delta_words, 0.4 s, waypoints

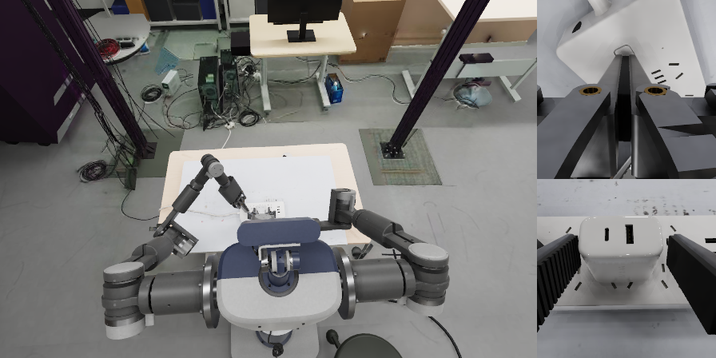R -38 1172 583, -3 71 71, 100 0 4, 58. L -113 1191 594, 39 90 -19, 44 0 90, 0. Camera 1236, 0 84 54, 100 1 0

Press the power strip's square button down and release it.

R left 1 tipaway 0 close 40 L up 7 away 11 tipaway 0
